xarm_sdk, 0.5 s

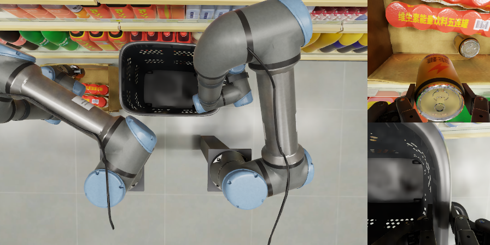R 392 -210 -678, 0 0 -100, 1 -100 0, 23. L 427 562 -838, 20 1 -98, -4 100 0, 65. Camera 231 -10 503, -6 -2 -100, 1 -100 2
right.set_servo_cartesian([392.2, -209.9, -677.9, 179.9, 0.1, 0.7])
right.set_gripper_position(226)
left.set_servo_cartesian([426.5, 562.1, -837.8, 179.8, 11.7, -177.7])
left.set_gripper_position(628)

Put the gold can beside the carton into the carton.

right.set_servo_cartesian([392.2, -209.8, -677.9, 179.9, 0.1, 0.6])
right.set_gripper_position(0)
left.set_servo_cartesian([424.6, 559.0, -936.2, 180.0, 11.6, -177.6])
left.set_gripper_position(241)
